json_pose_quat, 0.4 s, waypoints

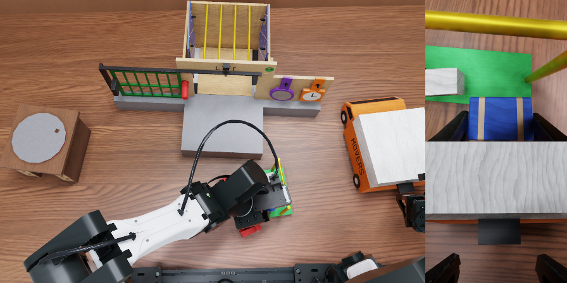R 166 -411 106, 53 5 -85, 10 -100 0, 60. L 170 -86 57, 11 -59 -80, -98 -20 1, 43. Camera 32 31 893, 33 0 -94, -2 -100 0
{"right": {"position": [0.166, -0.411, 0.106], "rotation": [0.012, -0.960, -0.047, -0.275], "gripper": 0.060}, "left": {"position": [0.170, -0.086, 0.057], "rotation": [0.204, 0.735, -0.598, 0.244], "gripper": 0.043}}

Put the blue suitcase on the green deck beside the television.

{"right": {"rotation": [0.013, -0.960, -0.047, -0.275]}, "left": {"position": [0.171, -0.091, 0.063], "rotation": [0.209, 0.727, -0.604, 0.249], "gripper": 0.039}}
